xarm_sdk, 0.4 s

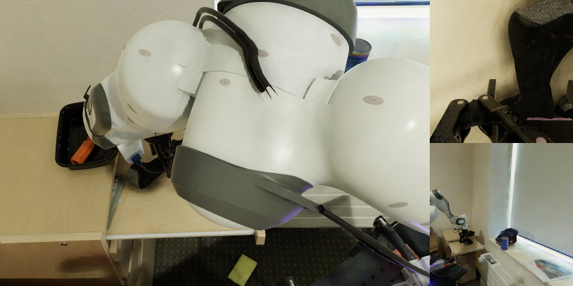R 612 172 -4, 0 -1 -100, 100 0 0, 80. Camera 48 376 741, 56 -35 -75, -53 -85 0
arm.set_servo_cartesian([611.9, 172.1, -3.5, -179.8, 0.4, 89.8])
arm.set_gripper_position(774)

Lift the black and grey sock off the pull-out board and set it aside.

arm.set_servo_cartesian([615.8, 173.9, -22.6, -180.1, -0.1, 89.3])
arm.set_gripper_position(351)
